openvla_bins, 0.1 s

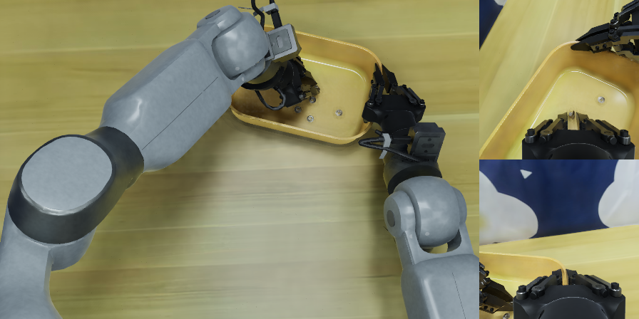R 220 -145 1241, -9 -71 70, 99 0 12, 9. L 122 -117 1284, 50 9 86, 25 94 -24, 16. Camera 1226, 0 -25 -97

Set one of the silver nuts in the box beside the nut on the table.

128 128 128 128 128 128 19 128 128 128 128 128 128 0
